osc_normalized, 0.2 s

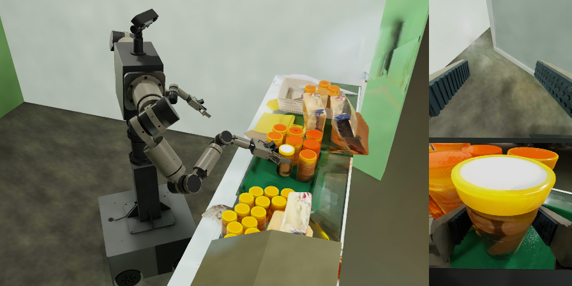R 610 -462 101, 89 -17 -43, -18 -98 0, 61. L 514 445 -160, 70 3 -71, 2 -100 -2, 76. Base. Head -41 43. Camera -184 -1859 1256, 25 79 -56, 95 -31 0

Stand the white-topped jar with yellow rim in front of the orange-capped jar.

[0.000, 0.002, -0.008, 0.000, -0.002, 0.004, 0.49, 0.000, 0.000, 0.000, 0.000, 0.000, 0.000, -1.00, 0.000, 0.000, 0.000, 0.000, 0.000]
